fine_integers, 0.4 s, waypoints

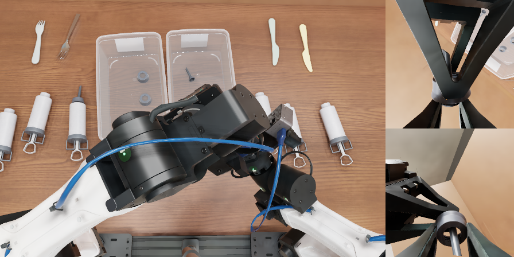R 226 -30 387, 51 61 61, 85 -27 -45, 32. L 237 -10 408, 71 -21 -67, -29 78 -56, 19. Camera 22 35 892, 32 -4 -95, -1 -100 4
22592,-3008,38711,-10111,-1402,-15394,3215,23705,-980,40787,-6571,22814,-5712,1865

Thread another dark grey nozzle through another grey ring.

22567,-2996,38720,-10031,-1419,-15416,2510,23705,-980,40787,-6475,22836,-5704,4370
